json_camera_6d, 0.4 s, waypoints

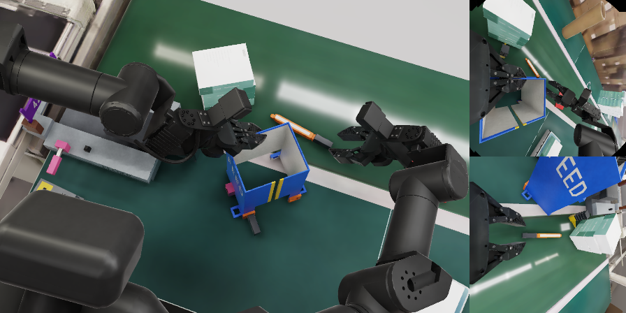R 251 -33 1231, -52 -3 85, 51 -81 28, 42. L 50 -42 1089, 67 1 74, 35 88 -32, 4. Camera 1200, 0 -34 -94
{"right": {"position": [0.251, -0.033, 1.231], "rotation": [-0.680, -0.584, -0.443, 0.512, -0.811, 0.283], "gripper": 0.042}, "left": {"position": [0.050, -0.042, 1.089], "rotation": [0.658, -0.469, -0.589, 0.345, 0.883, -0.317], "gripper": 0.004}}

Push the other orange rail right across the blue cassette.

{"right": {"position": [0.228, -0.034, 1.265], "rotation": [-0.680, -0.585, -0.442, 0.512, -0.811, 0.284], "gripper": 0.042}, "left": {"position": [0.050, -0.040, 1.090], "rotation": [0.664, -0.467, -0.584, 0.342, 0.884, -0.318], "gripper": 0.000}}
